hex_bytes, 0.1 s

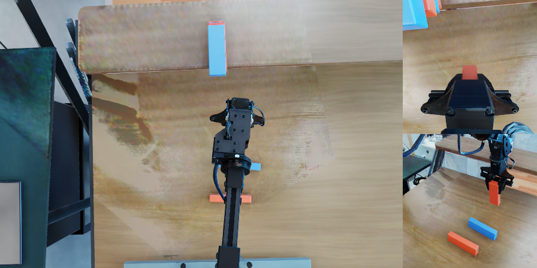R 40 746 64, 3 100 9, 100 -2 -5, 29. Camera 845, -4 100 5, 100 4 0

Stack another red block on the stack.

7FF8117697E18EA81DAC9
